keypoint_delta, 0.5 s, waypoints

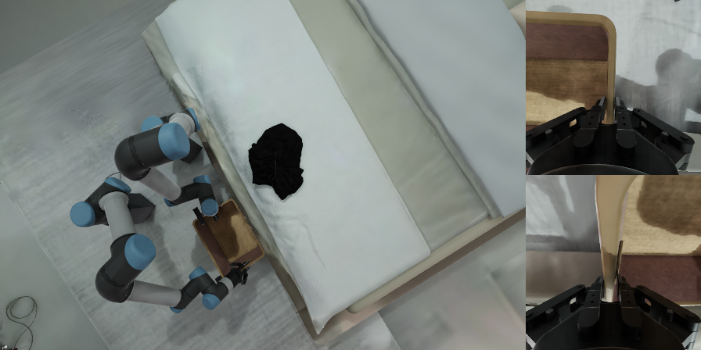R -107 1355 -401, 52 79 33, -53 -1 85, 17. L -300 1352 -93, -18 98 -11, -53 0 85, 14. Camera 1587, -1 100 8, 100 1 0

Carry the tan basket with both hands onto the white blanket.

R490300494492500514509500486 L490301496509500487494500511
